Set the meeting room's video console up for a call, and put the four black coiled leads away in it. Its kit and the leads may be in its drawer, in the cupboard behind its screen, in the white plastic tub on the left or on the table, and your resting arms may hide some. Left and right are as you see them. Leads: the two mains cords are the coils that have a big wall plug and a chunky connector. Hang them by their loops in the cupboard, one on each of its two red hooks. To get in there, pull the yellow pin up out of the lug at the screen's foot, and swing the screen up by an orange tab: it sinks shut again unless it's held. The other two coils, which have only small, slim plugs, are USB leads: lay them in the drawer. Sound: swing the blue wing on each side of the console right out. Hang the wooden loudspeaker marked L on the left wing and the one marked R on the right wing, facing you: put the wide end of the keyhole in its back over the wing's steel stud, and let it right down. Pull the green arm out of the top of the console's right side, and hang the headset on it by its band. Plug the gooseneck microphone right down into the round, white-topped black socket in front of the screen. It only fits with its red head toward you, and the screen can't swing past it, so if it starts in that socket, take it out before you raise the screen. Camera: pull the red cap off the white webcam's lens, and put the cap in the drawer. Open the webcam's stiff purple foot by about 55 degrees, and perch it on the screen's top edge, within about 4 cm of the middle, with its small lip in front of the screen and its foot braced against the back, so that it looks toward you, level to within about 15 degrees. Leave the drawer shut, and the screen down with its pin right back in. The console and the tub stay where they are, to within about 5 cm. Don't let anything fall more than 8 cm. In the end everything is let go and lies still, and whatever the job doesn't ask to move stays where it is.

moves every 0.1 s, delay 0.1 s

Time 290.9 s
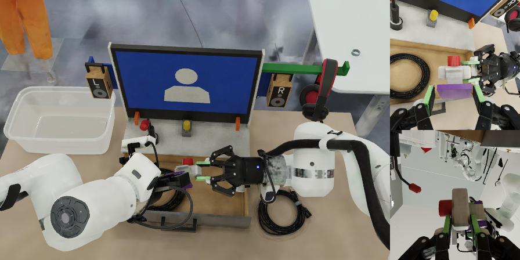C555 R499707363400494497502526403028e594630282 L488700355545568557587452489065e379621249

R500501498 L501498501500500500506
hold
hold
hold
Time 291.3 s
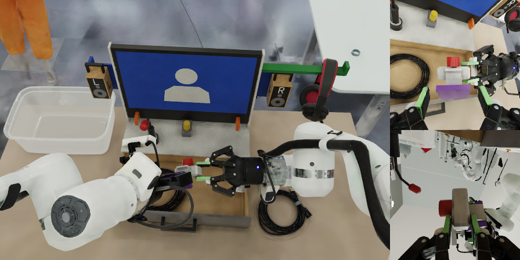C555 R499707363400494496502526403028e594630282 L488700355545568557587452489075e377621249

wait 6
L493489492498499499500
L487478484496498499500
L485478483496498500500
L491487492491495498489
L498496503486493496489
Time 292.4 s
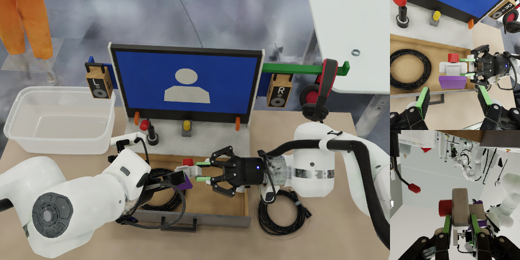C555 R499707363400493496502526403028e594630282 L484692351544571555586450495074e369622245

R499497499507499499490 L501495506484493497483
R497495498515499498490 L501492506485493497491
R496494498517499496490 L501494506485492497486
R496495498516499496490 L501495507485492497495
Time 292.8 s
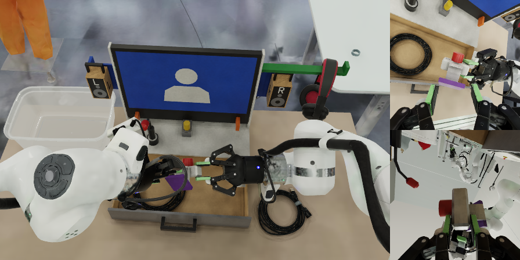C555 R499706362400495495503537407028e593630281 L484691353543579544584447514055e368622249

R496496498517499496490 L501494507485491498492
R497495499517499497490 L501494506485491499500
R496495499516498496490 L501494507485491500500
R496495499516498496490 L501494507485490500500
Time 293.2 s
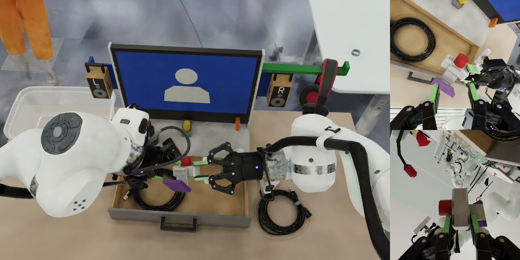C555 R498703361400504493508561421028e590627276 L484689356540587530578451539046e373621254

R496495500517498497490 L500494507485490500500
R497496499517498497490 L500494507485490500500
R497496499517497497490 L500494507485490501500
R496495499517497497490 L501493507486490502500
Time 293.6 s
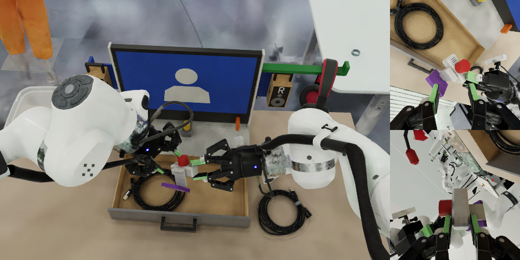C555 R497701360401511491514578440028e587625272 L484687358536592515571462560046e380621259

R496495499516497497490 L501493507486489502500
R497496499516497497490 L500493507486489502500
R497495499516497497490 L498494507486490503500
R496495499517497497490 L500493507486489504500
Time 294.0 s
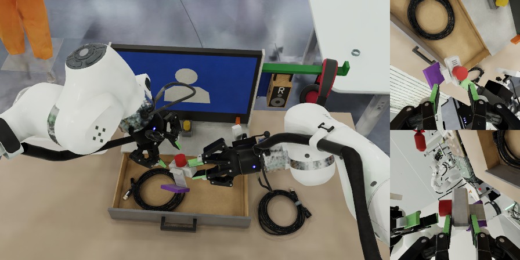C555 R496699359402518490521590462028e584624268 L485685361532595501561479576046e390622264

R496495499517496496490 L500493508486489504500
R496494499516496496490 L500493508486489503500
R498497501509498498490 L498496505492494502500
L498498502
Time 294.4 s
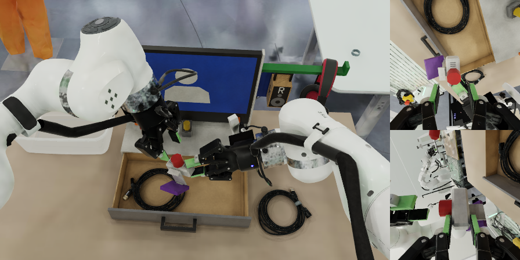C555 R495697359404526490527595483028e582623263 L485683363528595488550496587046e399625271

R500502501 L499499498
R499500502 L498499499
R499499502 L498500500
hold
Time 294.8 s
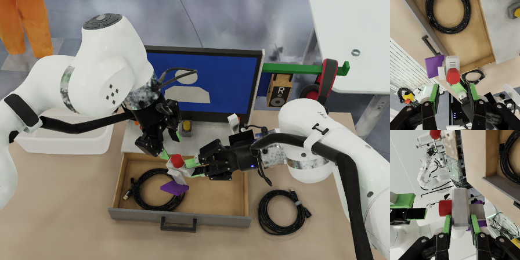C555 R495697359404526490528595485028e581622263 L485682364527595487549498587046e401625272

hold
hold
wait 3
L503509499
L505517498
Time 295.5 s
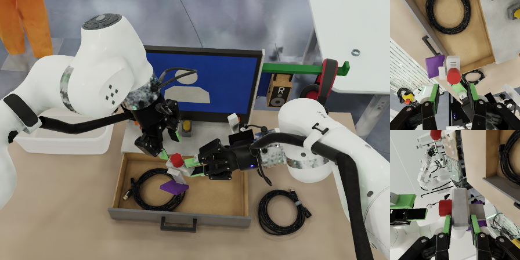C555 R494697359404526490528595485028e582622263 L485683364527595487549498587046e400625272

L507520498500500499500
L506515499
L504509499
L503507499
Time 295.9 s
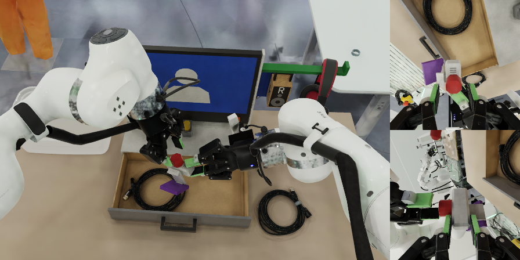C555 R494697359404526490528595485028e582622263 L487689363528595487549498587046e401625271

L503506499
L503506499
L503507499
L503507499
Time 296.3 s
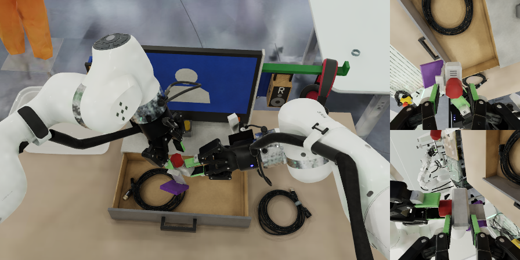C555 R494697359404526490528595485028e582622263 L487692362528595487549498587046e401625271

L503507499
L502503500
hold
L501499500500500499460
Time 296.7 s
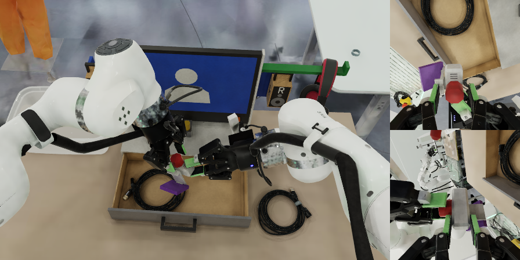C555 R494697359404526490528595485028e582622263 L488694362528595487549498587046e401625271

L501500500500500499460
L501500500500500499460
L500500500500500499466
L500500500500500500472
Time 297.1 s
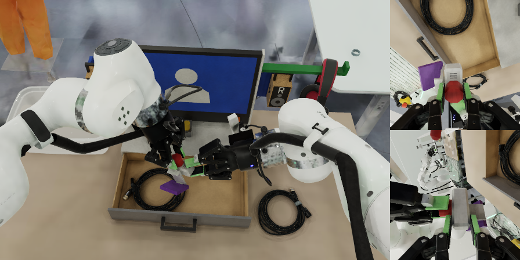C555 R494697359404526490528595485028e582622263 L488694362528595487549497587029e401625271

L500500500500500500472
L500500500500500500472
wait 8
L498494501
L496488502
L493476503
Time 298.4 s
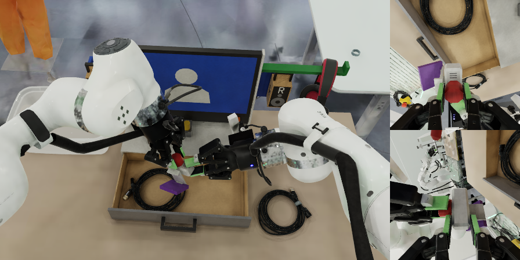C555 R494696359404526490527595485028e582622263 L488693362529595487549497587028e401625271

R502504499 L490468504
L493478502
R499497501 L498496500
L502505500
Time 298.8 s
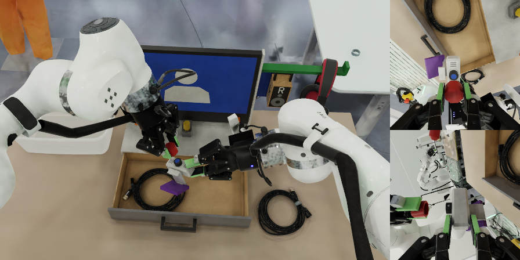C555 R494697359404527490528595485028e582622263 L485683364529595487549497587028e400625271

hold
hold
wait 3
R515500499
R530500499
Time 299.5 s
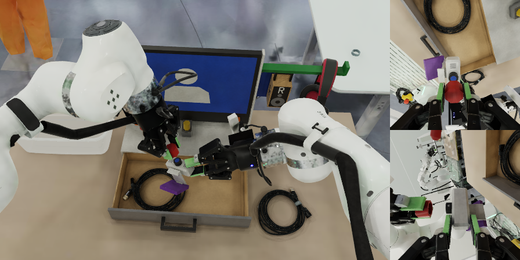C555 R494697359404526490528595485028e582622263 L486685364529595487549497587028e400625271

R541500497
R524500497
R514489501506499499490
R514478507512498499490
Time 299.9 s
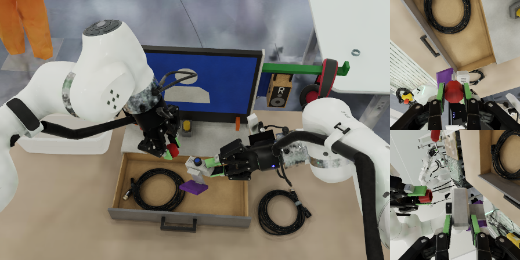C555 R507696359404526490527595486028e582622261 L486685364529595487549497587028e400625271

R518476508511498499490
R509476508511497500490
R499475511514497500490
R498476510511498499490
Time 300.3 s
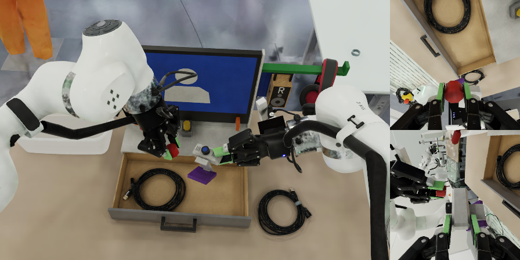C555 R511686363404528492528596505028e581621258 L486685364529595487549497587028e400625271

R499479508510499498490 L485500500
R500481508511498499490 L470500501
R500475511512498499490 L461500501
R499473511513498499490 L469513503501498503490
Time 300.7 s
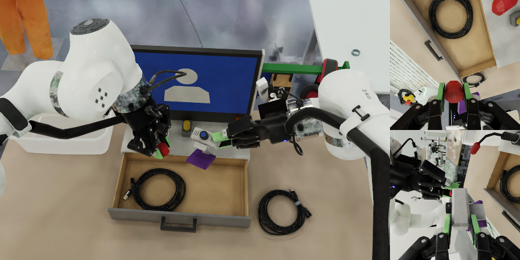C555 R511677366405530494529594519028e580621256 L480685364528595487548498587028e397624270

R499473511514498499490 L479526504502496507490
R499477510512498499490 L487529505503496507490
R499478510511498499490 L494528505503496508490
R499477511511498499490 L499531505503495509490
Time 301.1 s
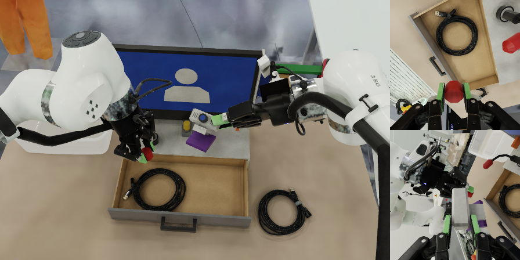C555 R510665371405532497529588538028e580621256 L469693366522597490545499589028e393623269

R499475512512497498490 L505536505503495510490
R499475511512497498490 L505537506504495510490
R498476512512497498490 L502534507504494510490
R498477512512498499490 L503532506504494510490
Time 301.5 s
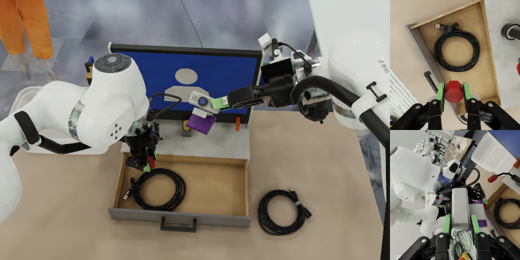C555 R510653376406535500529578555028e581621257 L469708368507600496537501593028e399625271

R498476512512498498490 L504534506503495510490
R499476512512497498490 L504535507503495510490
R498475512512497498490 L503534507504495509490
R498475513512497499490 L502534506503496508490
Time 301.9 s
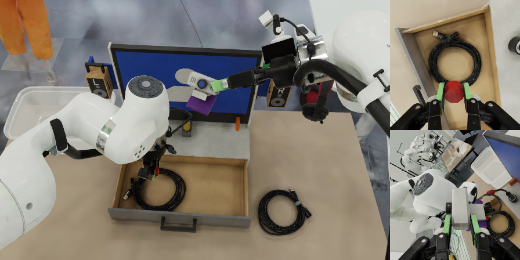C555 R509643380407537502528566570028e582622259 L470722370492600501529501596028e407628274

R498476512512497498490 L502534503502497506490
R498475511512497498490 L502534504502497505490
R498475513512497498490 L502534503502498503490
R498475514513497497490 L501534501
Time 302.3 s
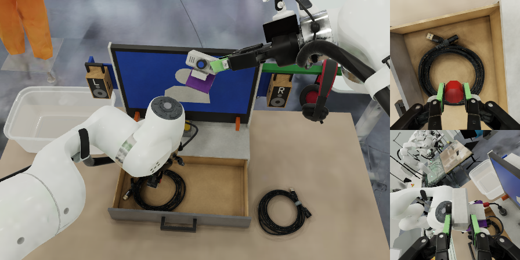C555 R509632385408539505526552581028e584623264 L471737371483599503524501597028e414632277

R498478513512497497490 L500531501
R497485519514496497490 L500526501
R496493527516495497490 L501523501
R494503535516495497490 L501513501
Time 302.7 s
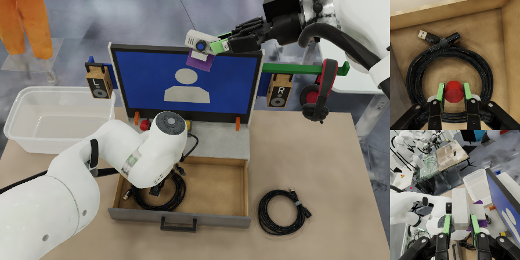C555 R509624390409542508524536590028e586624269 L471748371482598504523501597028e418634279

R494510535515495497490 L501505501
R495509525511497497490e497511522
R495508524511497497490e494512521 L501500500500501499514
R496508528514496497490 L500501500500501499514
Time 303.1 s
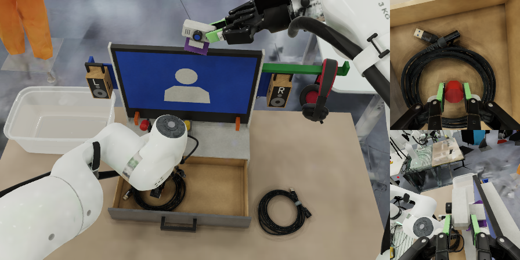C555 R507628404411544510518514597028e589631284 L471751372483598504524500597028e419635279

R497509526511497498490 L500500500500500499514
R497512528511497498490 L500500500500500500508
R496509525513496496490
R495508525511497497490
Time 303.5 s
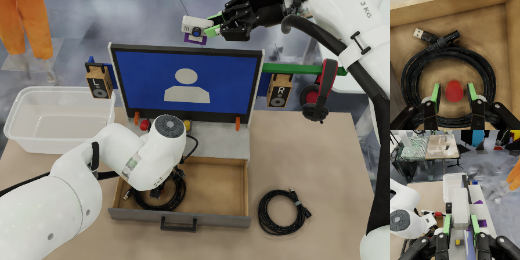C555 R506633415412546513513495599028e588637293 L471751372483599504524500597043e419635279

R498515516506498499490
R501515506
R499514500
R499511501502500500490
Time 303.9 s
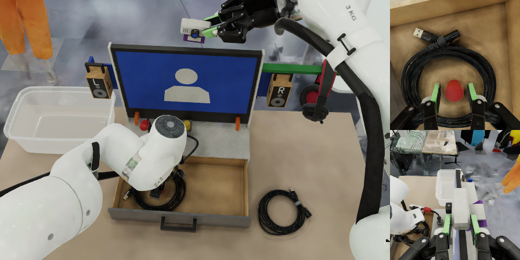C555 R505639421413547514510488599028e587641298 L471751372483599504524500597043e419635279

R500509502
R500506501
R499505500
R499506500
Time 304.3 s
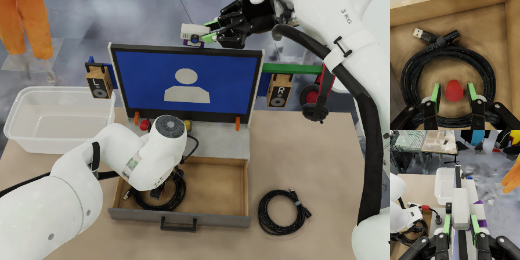C555 R505643421413547514509487599028e587640297 L471751372483598504524500597043e419635279

R500506501502500500490
R500505501
R499502500
hold
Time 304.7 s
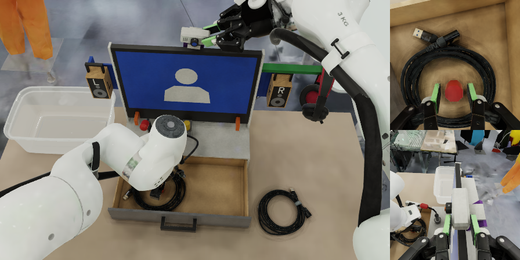C555 R505646422413547515509486599028e588640297 L471751372483598504524500597043e419635279

hold
hold
hold
hold
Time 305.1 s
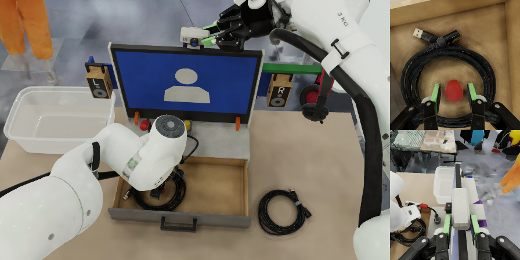C555 R505646422413546515509486599028e588640296 L471751372483598504524500597043e419635279

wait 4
R500503501499500499490
R500506501497500499490
R500508502496500500490
R501507503497499500490
R501507502497499500490
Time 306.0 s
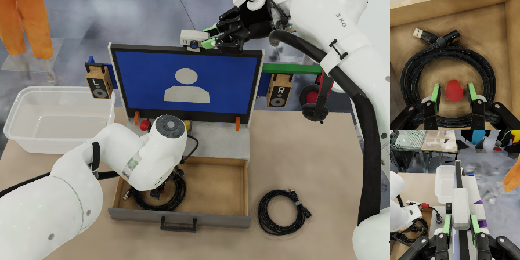C555 R505648422413547513509489599028e588641297 L471751372483598504524500597043e419635279

R500506502
R499505503495500499490
R500503503492499499490
R500503504492499500490
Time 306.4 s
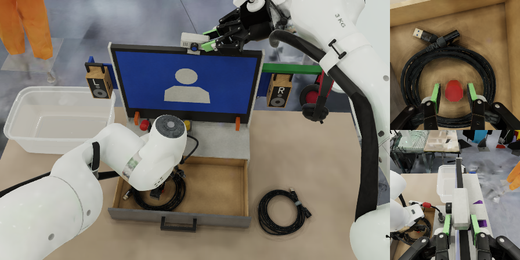C555 R505650422413547510509495599028e588643300 L471751372483598504524500597043e419635279

R501504504493499500490
R500505502497500499490
R499504500
R500504500
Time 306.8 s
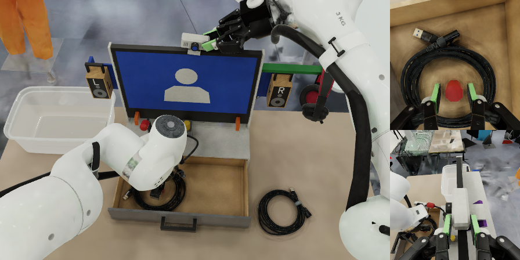C555 R505652424412547506508502600028e587649305 L471751372483598504524500597043e419635279

R500500500
hold
hold
hold
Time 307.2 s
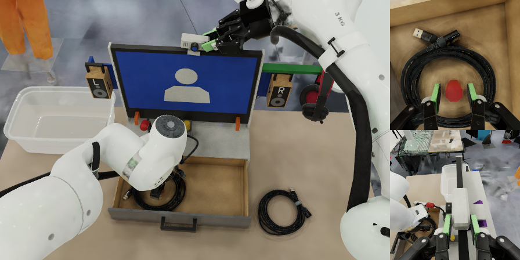C555 R505652423412548506508502600028e587648305 L471751372483598504524500597043e419635279

hold
hold
hold
hold
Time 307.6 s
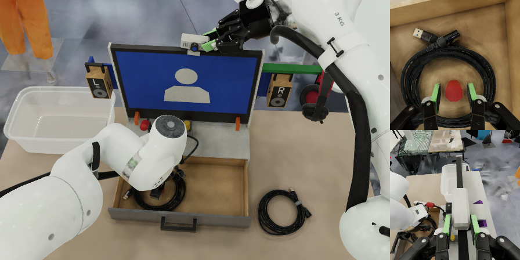C555 R505652424412548506508502600028e586648305 L471751372483598504524500597043e419635279

hold
R500500500500500500518 L500487500
R500500500500500500518 L500474500
R500500500500500500518 L499464499
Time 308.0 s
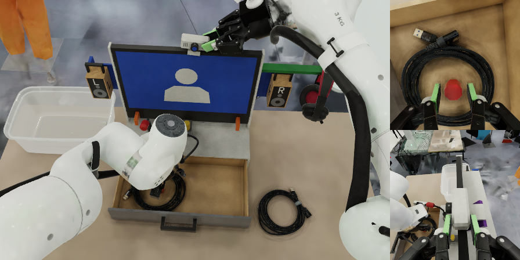C555 R505652424412548506508502600031e586648305 L471748372483598504524500597043e418634279

R500501500500500500512 L499466498
R512495499 L499470498500502500500
R524488499 L499469497500504500500
R531483493 L494472493501510499486
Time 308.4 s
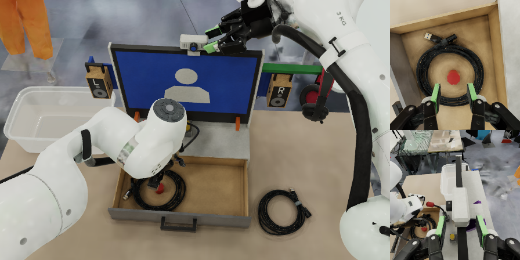C555 R508651424413548506508502600046e587648304 L471734372483598505526500597043e413631276

R527484489 L491478491502516498486
R520489480 L490485488502518497478
R519491474 L491486489503518497487
R522499471500500495495 L492488490503515498480
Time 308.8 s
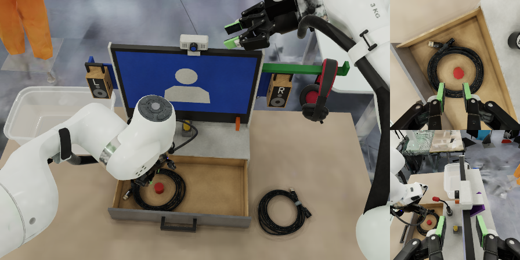C555 R519644418413548506508502600046e592642299 L468725368487599510547497588025e404626271

R524505472500500492495 L493491490502512499486
R523508475499500491500 L494493492501512499493
R522518479499501491500 L495494493502512499494
R518527483499500490500 L493495491502512498494
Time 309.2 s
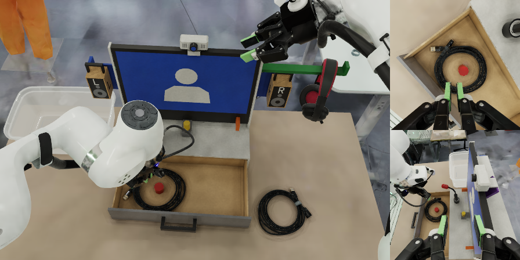C555 R528646407418557506509503600041e593633286 L465721365491598515563494578008e395623267

R515532484500500489500 L492496490502512499494
R509519491500500494500 L495497494502507499500
R510519491500501494500 L495499494502507499500
R512527490500501493500 L495501492502510499500
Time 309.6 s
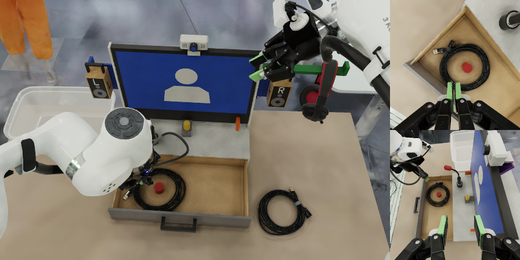C555 R533655401426567505509503600041e592628279 L462719362494598519573491568002e388622263

R514535487500500490500 L492501489503512499500
R508521491500500494500 L494499493502507499499
R508520492500500494500 L494501493502507500499
R512527491500501493500 L494502492502510500499
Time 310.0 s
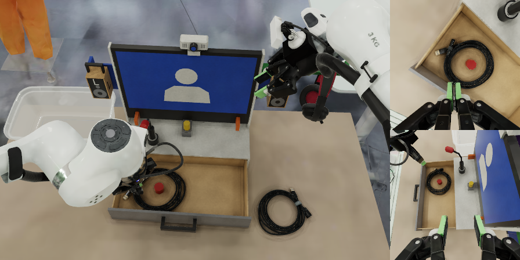C555 R538666397433575504510503599041e590626274 L460719359497598522581489557002e382621260

R513535487500501490500 L492502488503511499499
R507521491500501494500 L493500492502507499499
R508520492500500494500 L493500494503507500499
R512527491500500492500 L494501492503510501499
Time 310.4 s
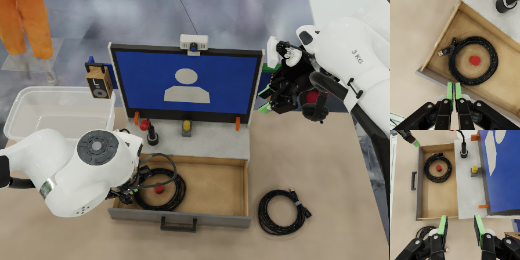C555 R542676393442581504511503599041e588624270 L457720356500597525588488546002e376621257

R514535487500500490500 L491502488503512500499
R507521491500501494500 L493501492502507499499
R509520492500501494500 L494501494503507500499
R512526491500500492500 L494502492503510501499
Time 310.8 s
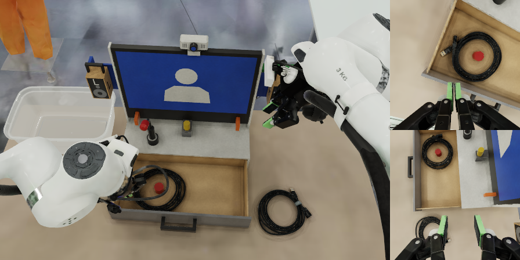C555 R545686389450586503511503599041e586623267 L454720353503596528593487535002e370622255

R514535487500500490500 L492501488504511500499
R507521491501500494500 L493500493502507500499
R509520491500501494500 L493501493503507500499
R512526490500501493500 L494501492503510501499
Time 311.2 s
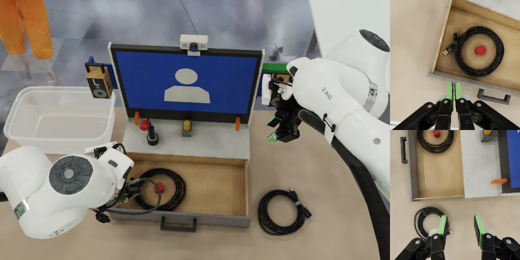C555 R550697385460592503512502599041e585622264 L451721350506595531597487521002e364623251

R514536487500501490500 L491501488504512501499
R508522492500500494500 L493500493503507500499
R508519491500500494500 L494501494503507500499
R512524491500500492500 L494502492503510501499
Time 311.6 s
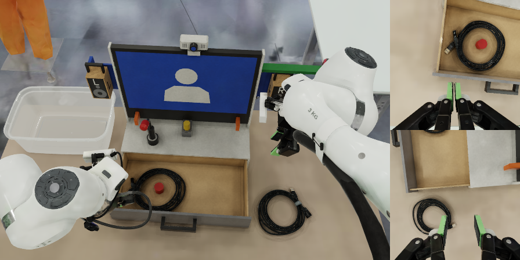C555 R554707381470595502513502599041e583622261 L448721347509593535599488507002e358625248

R515536486500501490500 L491502488504511501499
R507522492500501494500 L493500493503506500499
R509519492500500494500 L494501493503506501499
R512524490500500492500 L494501492504510502499
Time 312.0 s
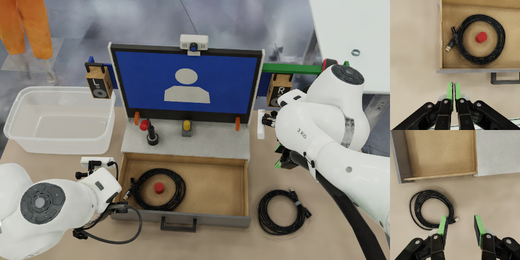C555 R558717377480598501513502599041e582622260 L446722343511592537599490495002e352627244

R514535486500501490500 L491501488505511501499
R508523491501501494500 L492500492503507500499
R508517493500500494500 L494501494503506501499
R510518492500500494500 L496501495503507502499
